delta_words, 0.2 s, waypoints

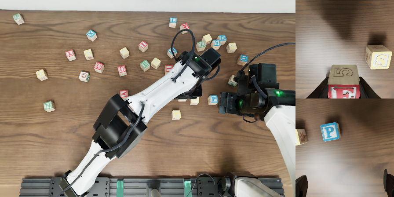R 299 669 206, -1 97 25, 99 4 -11, 80. L 141 705 258, 6 100 5, 100 -6 0, 30. Camera 787, 2 95 32, 100 -2 0

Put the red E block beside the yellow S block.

R left 3 down 4 near 3 ccw 13 tipright 2 open 1 L left 8 down 10 away 5 tipleft 1 close 15
